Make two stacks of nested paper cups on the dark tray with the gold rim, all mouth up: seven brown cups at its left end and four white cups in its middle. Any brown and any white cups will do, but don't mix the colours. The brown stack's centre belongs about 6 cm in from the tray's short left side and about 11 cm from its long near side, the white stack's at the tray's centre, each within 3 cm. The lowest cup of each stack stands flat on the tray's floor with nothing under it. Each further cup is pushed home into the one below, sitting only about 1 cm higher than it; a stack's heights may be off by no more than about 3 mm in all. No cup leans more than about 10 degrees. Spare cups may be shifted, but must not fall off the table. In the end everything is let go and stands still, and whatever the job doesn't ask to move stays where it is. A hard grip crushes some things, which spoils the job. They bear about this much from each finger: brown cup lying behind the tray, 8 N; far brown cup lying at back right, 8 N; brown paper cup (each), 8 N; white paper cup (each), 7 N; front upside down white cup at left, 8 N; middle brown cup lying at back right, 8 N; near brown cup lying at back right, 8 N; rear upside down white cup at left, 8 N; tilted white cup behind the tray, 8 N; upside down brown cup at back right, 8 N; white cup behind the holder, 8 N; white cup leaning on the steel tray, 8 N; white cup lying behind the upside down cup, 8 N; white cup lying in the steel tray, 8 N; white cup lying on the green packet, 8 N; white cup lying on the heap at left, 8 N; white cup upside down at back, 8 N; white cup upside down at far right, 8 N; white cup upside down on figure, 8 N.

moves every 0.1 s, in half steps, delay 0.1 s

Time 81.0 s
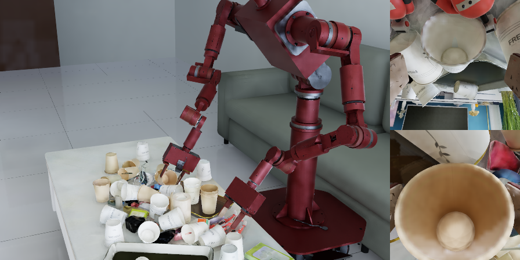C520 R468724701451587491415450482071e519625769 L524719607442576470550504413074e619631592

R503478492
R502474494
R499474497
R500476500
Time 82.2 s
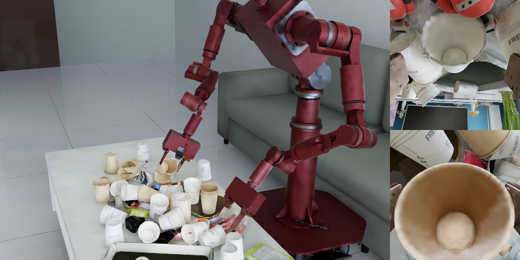C520 R468708699451587491415450483071e516628775 L524719607442576470550504413074e619631592

hold
hold
R515492471487500500500e509506503
R553466402456498499500e533518508
R592424340427496495500e559528513
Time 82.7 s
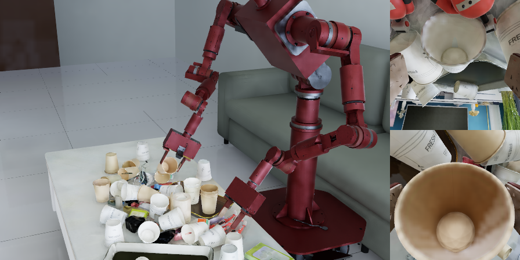C520 R471706693451585483415449487071e518629776 L524719607442576470550504413074e619631592

R611380328414498490500e572528513
R601362358419500488500e567524516
R564400417448500492500e545514510
R525462471480500497500e518506504
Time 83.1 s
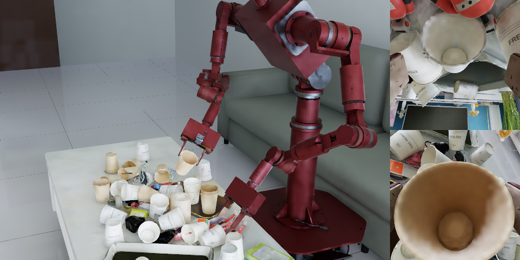C520 R491681661456565438412455515071e530634778 L524719607442576470550504413074e619631592

R504492495
hold
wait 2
R507506498496502494500e505502504
R525522496485508482500e521508512
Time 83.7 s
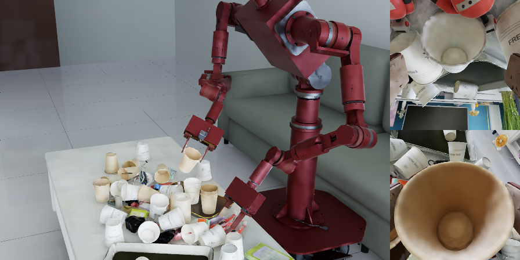C520 R493678659457561434411457518071e533635779 L524719607442576470550504413074e619631592

R548538496473514469500e539516523
R562546499467516462500e551518529
R563544502466516460500e553516530
R555536507471516464500e546512525
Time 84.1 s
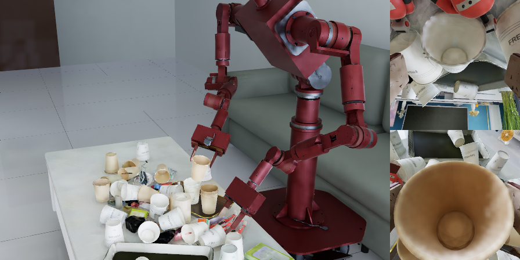C520 R504686658464556426407484534071e540637783 L524719607442576470550504413074e619631592

R536522507482510479500e530506517
R514510503494504494500e512502507
hold
hold
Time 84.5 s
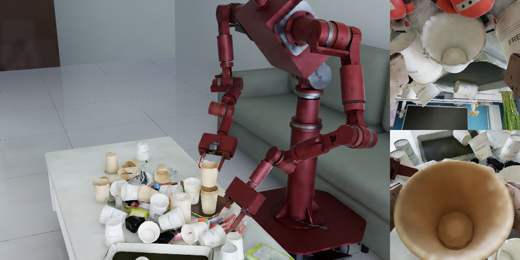C520 R510691659466553422409502540071e546639786 L524719607442576470550504413074e619631592

hold
hold
R502506501499500497500
R501512503
R501514503501502498500
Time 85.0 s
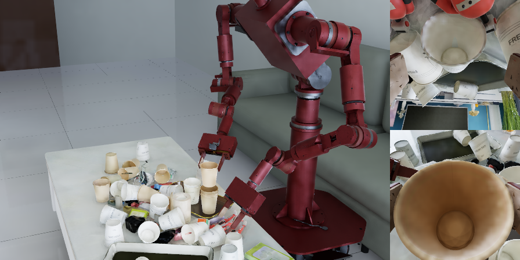C520 R510691659467552422409502540071e546639786 L524719607442576470550504413074e619631592

R502514501
R502514501
R500514500
R500516500
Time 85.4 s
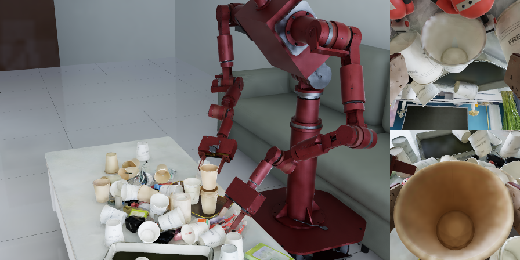C520 R510694660466553422409503541071e547639786 L524719607442576470550504413074e619631592

R500520500
R501520498
R501520498
R500522500
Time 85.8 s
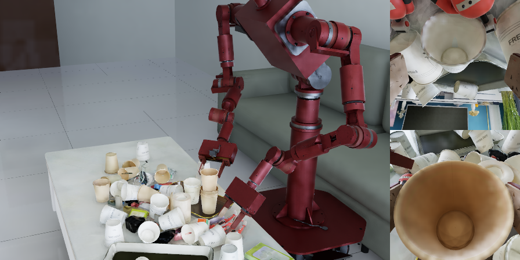C520 R510699660466553422409503541071e547638784 L524719607442576470550504413074e619631592

R500522500
R500520500
R500518500
R500512500
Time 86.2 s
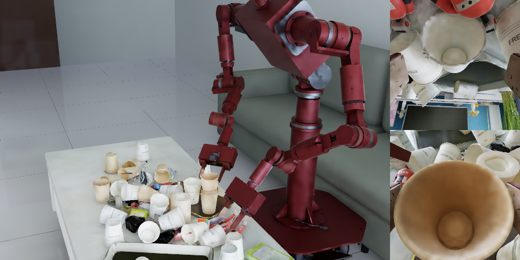C520 R511703660466553422409503541071e547638783 L524719607442576470550504413074e619631592

R500512500
R498514499
R501512498
R501510498
